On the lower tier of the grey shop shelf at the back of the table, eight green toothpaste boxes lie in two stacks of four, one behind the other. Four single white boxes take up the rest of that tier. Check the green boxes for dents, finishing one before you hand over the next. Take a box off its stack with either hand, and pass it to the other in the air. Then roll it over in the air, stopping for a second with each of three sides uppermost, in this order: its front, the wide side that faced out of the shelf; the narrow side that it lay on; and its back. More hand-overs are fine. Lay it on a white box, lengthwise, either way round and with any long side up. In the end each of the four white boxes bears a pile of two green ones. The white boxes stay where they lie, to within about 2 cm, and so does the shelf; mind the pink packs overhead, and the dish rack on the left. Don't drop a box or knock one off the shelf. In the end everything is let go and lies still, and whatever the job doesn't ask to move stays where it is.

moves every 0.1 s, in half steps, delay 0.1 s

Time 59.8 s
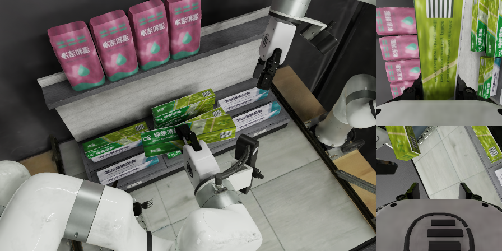C560 R548659373479586453506549587068e664630392 L498668341463532587494405532039e420631290

R509508506517482497500 L486514488463502490490
R510508505517482497500 L483514487463502490490
R509508506517482497500 L484514489466502490490
R509508506517482497500 L482516490466502490490
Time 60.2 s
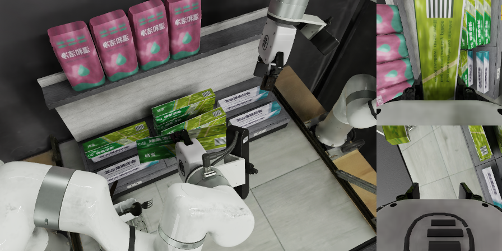C560 R550661375487592462495538593068e661629393 L495672337468558575489419557039e412629291

R509508506517482497500 L482516490464502491490
R510508505517482497500 L482514490464502491490
R510508505517482497500 L484516489464502491490
R509508506517482497500 L482516490467502492490
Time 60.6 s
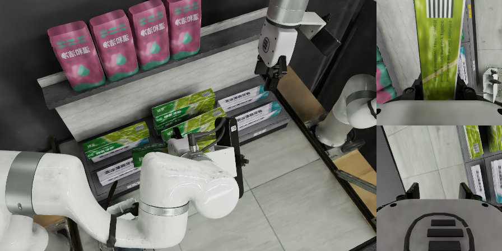C560 R553662377494596473483526595068e658628393 L493676334474578557487439578039e405627291

R509508506515482498500 L484514493470500493490
R505506501511488498500 L488510496481500495490
R505506501509490499500 L489508497481500495490
R507506503511488498500 L489512490476502496490
